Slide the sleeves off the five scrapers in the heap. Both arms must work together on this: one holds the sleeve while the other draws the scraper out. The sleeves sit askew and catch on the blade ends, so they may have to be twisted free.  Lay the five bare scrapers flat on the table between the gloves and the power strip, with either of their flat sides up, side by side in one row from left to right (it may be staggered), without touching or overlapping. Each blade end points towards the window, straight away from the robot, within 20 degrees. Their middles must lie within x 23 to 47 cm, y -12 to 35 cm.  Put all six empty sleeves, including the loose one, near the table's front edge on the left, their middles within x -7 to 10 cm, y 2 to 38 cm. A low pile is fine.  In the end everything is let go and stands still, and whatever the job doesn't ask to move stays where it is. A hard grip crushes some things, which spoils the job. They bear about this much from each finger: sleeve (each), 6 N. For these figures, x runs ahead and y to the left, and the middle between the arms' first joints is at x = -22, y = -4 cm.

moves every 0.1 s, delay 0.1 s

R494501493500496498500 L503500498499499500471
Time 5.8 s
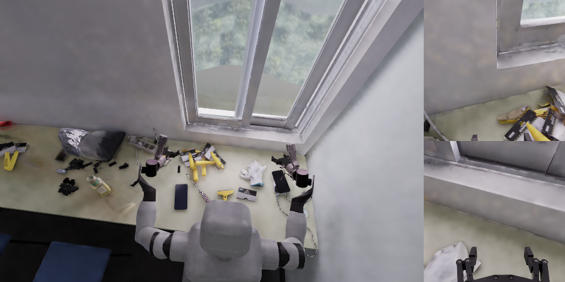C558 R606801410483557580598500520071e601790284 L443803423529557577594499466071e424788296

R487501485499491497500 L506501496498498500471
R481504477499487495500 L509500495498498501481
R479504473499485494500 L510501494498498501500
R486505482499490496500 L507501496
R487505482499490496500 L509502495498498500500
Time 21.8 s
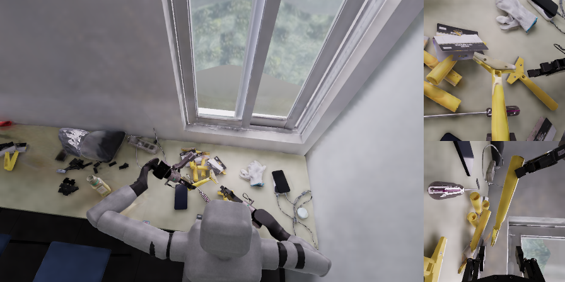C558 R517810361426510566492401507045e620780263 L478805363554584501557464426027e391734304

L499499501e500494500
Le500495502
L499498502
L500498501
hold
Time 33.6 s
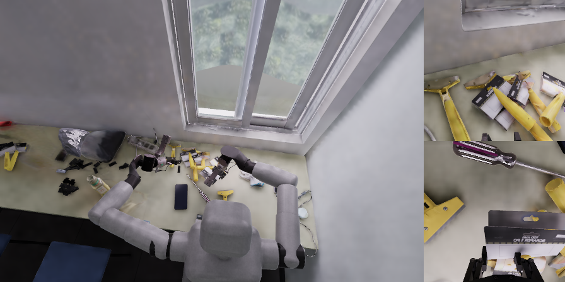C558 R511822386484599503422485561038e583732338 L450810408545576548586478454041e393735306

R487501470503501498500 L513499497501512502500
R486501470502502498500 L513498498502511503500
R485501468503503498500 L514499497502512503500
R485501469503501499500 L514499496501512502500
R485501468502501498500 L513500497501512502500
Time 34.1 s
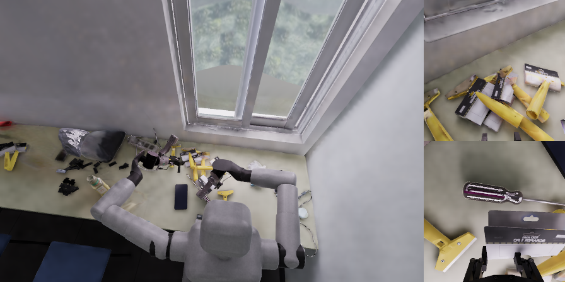C558 R504823370489599510426485565038e582732338 L458809406551576539574484434041e395735310

R485501467502502498500 L513500497502513503500
R484502468502501498500 L513500497502511502500
R485502468502501498500 L515500497502513502500e506505509
R484502467503502498500 L516502496502515504500e507505511
R488502476 L514502497501510502500
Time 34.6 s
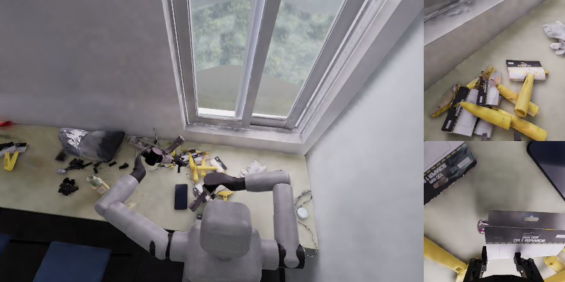C558 R497823355494599515429485568038e577733339 L464809404555578529557490419041e397735315

R490502479501500499500 L514502496502512502500
R491501481502502499500 L515503496502515503500
R491501483 L513502497501510502500
R496500493 L511502497501510502500
L511503496502512503500
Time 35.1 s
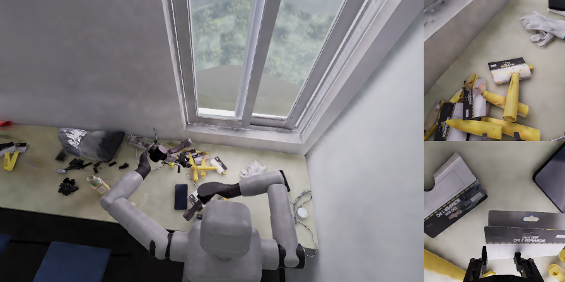C558 R493824346496598517430485570038e571734339 L470809403557580520540495408041e401735320

L513503497502511502500
L508502497500506501500
L505503498500505501500
L506503498501507502500
L508503497501507502500
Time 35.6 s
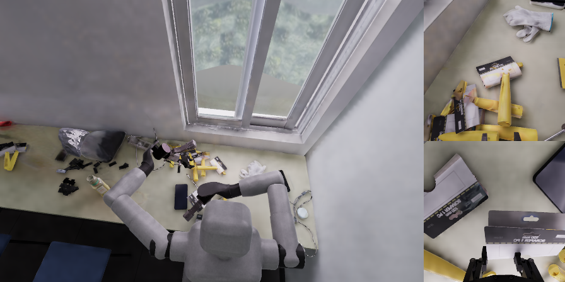C558 R493824345495598517430485570038e571734339 L475810402557581514526498404041e404735323

L508502497501507501500
L507502497501507501500
L505502498500505502500
L503502498500503501500
L501502498
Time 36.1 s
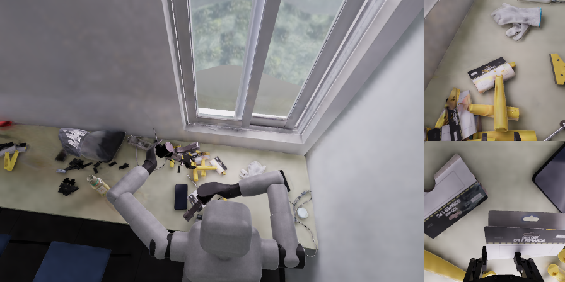C558 R493824346495598517430484569038e571734339 L478810401557582510517500401041e406735326

L499502498
L499502498
L499502498
L499502498
L500502498
L500501499
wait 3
R500505500 L505509500
R499511500 L510517501
R500514499 L514523500499502500500
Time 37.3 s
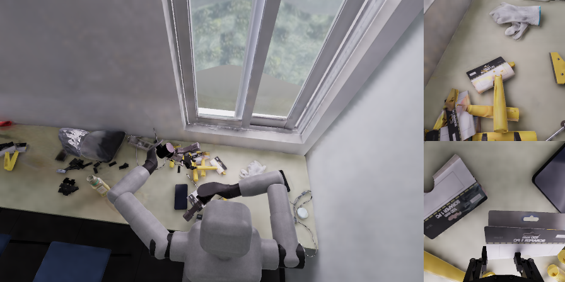C558 R492824346495598518430484569038e571734339 L478812401557582510516500401041e407735326

R500513499 L514522500
R500509500 L510517501
R501509500 L509513501
R500509500 L508511502
R501509500 L508510501
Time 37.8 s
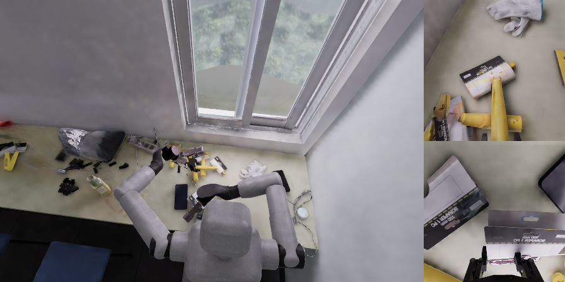C558 R492830345495598518430484569038e570738339 L484822401557582508514500401041e411740330

R500506500e501511498 L505506501
R501505500e502511498 L504505501
R501506499 L504506501
R502506501 L505506501
R501506501 L506506501
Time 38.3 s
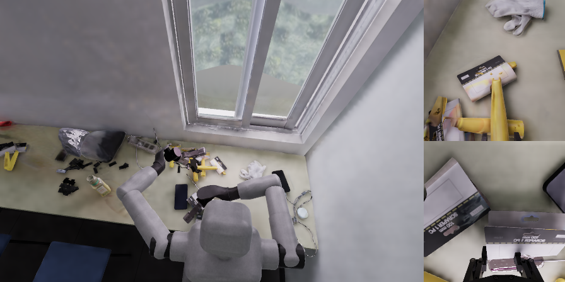C558 R492833345495598517429484569038e570742338 L486825401557582508514500401041e413741331

R501507501 L506506501
R501505501 L504504501
R501503500500500500514 L502502501500500500460
R500501500500500500510 L501500501500500500460
R501501500500500499506 L502500500500500500472
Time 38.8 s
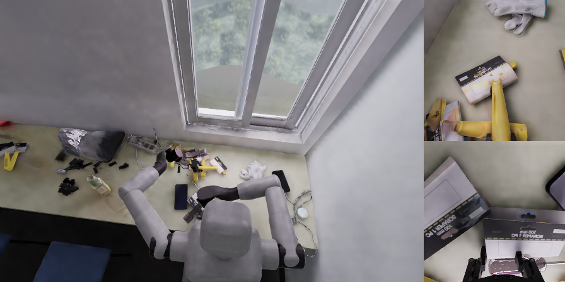C558 R492835345495598518430484569044e570743338 L488827401557582508514500401028e415742332

L501500500500500500473
Re502504499 L501500500500500500473
Re502504499
hold
hold
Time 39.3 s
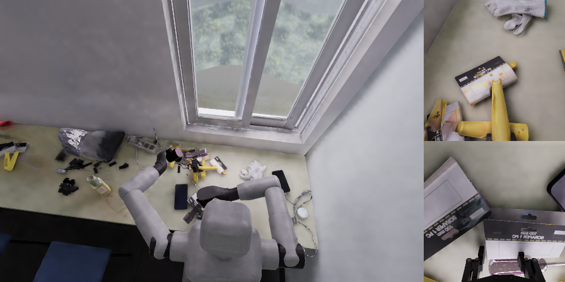C558 R492835345496598517429485569047e569744338 L488827401557582508514500401028e415743332

hold
hold
hold
hold
hold
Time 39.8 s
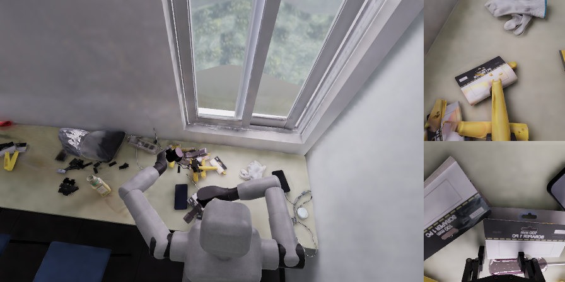C558 R492835345496598518429485569047e570743338 L488827401557582508514500401028e415742332

R501490500 L500495500
R501481500 L501491500
R501473501501500502500 L501486500
R503470501502499504500 L501482500
R507474504507498509500 L500478499
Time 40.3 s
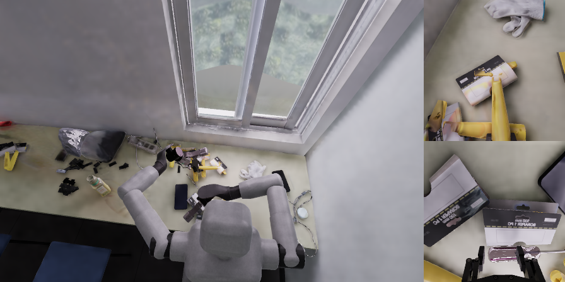C558 R493827345494598518430483569047e573740338 L488824401556583507514499401028e414741331

R510479506511498513500 L500476498
R513486505511498514500 L499477492499497499490
R512490504511498515500 L498478487498495499490
R513492503511498515500 L495482481498494499490
R514493501510498514500 L494484476498492499490
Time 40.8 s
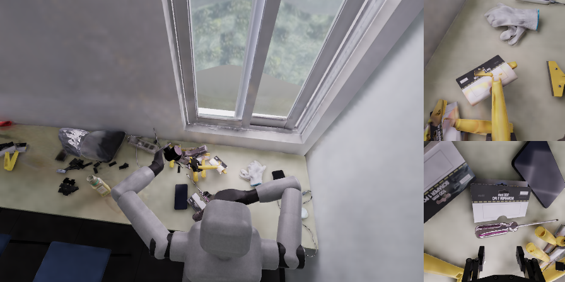C558 R497817350471588538435453560047e593741334 L488815396556583508519497402028e408737327

R514494502510498514500 L492486472496491500490
R514495503510499514500 L492486471496492500490
R515497502510499514500 L493486472497492500490
R515497502511498515500e539517465 L493486472497491499490e483501473
R516499503510498514500e536516463 L493486472496491499490e484502473
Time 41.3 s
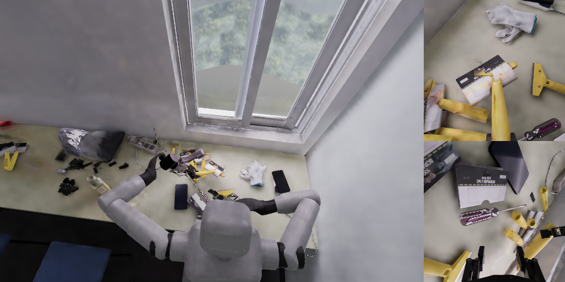C558 R503812354448566554450425543047e613747322 L483808382554584511535490407028e398734316

R516502503509499514500 L492488473496492500490
R510503501505500508500 L496492485498496500490
R512505502505500507500 L496493487499496499490
R509498505509498511500 L495492485498494499490
R512505503505500507500 L495494487498496500490
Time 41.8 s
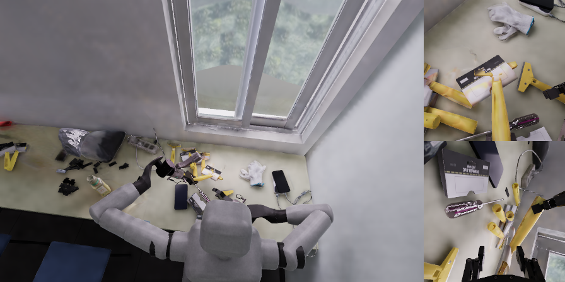C558 R508810356434543562467410528047e625752308 L481804371553584512545484412028e393734307

R510504503505500508500 L497495490499497500490
R508500504507499510500 L498494491499497500490
R510504505506500507500 L497495491499497500490
R506502502504500504500 L498496495
R505501502503499505500 L498497497500498500490
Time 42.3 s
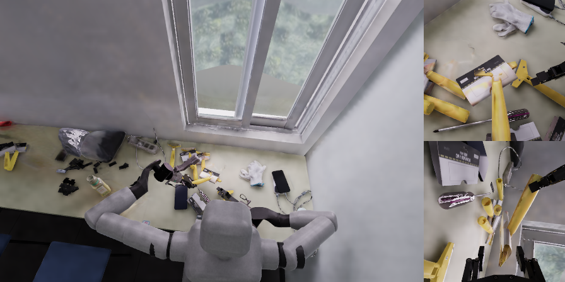C558 R513811358429527565480404517047e628755302 L479802366551585513550482415028e391733302

R505500503504499507500 L499497497
R507502504505500506500 L499497496500498500490
R506502503505499506500 L498496496
R504501502504499505500 L498497497499499499490
R502501501502500502500 L499498499
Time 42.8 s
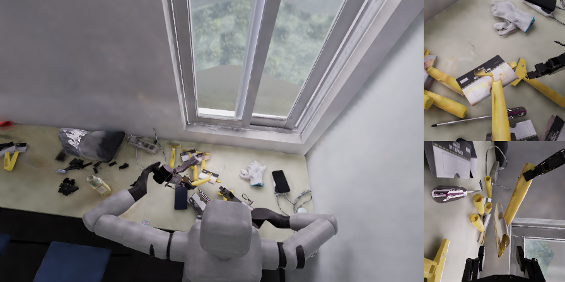C558 R516811360426513566490401508047e628757299 L478801363551585513552482417028e390732299

L500498500
R498499499 L499498501
R498498499 L499498501
R498498500 L500498501
R498499500 L500499501
R498499500
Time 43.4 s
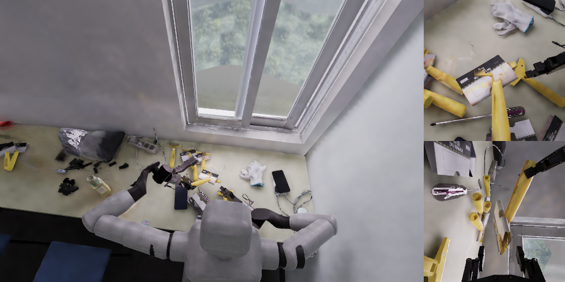C558 R516811360426511566491401507047e628757299 L478801363551585513553481417028e390732299

hold
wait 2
R494497507495500500500
R488495514490500500500
R482489519489500500500
R482489519490500500500
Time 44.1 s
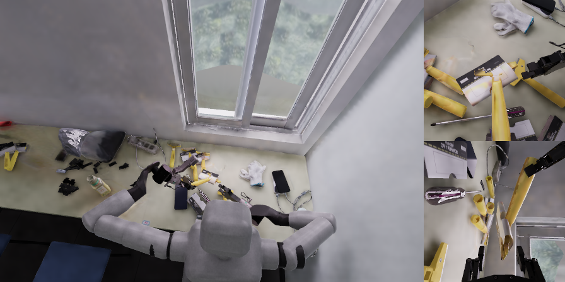C558 R513811364426518565491402517047e627757301 L478801363551585513553481417028e390732299

R487490513494499500500
R489496510
R489501509498500500500
R489503508
R494501505
